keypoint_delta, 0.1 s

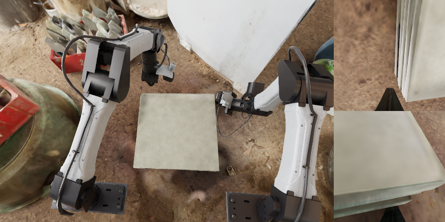R 201 750 359, -75 52 41, 27 -33 90, 0. L -92 668 414, -6 99 -14, -3 -14 -99, 0. Camera 776, -3 92 39, 100 3 0

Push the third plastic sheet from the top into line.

R493495505489487492488487492
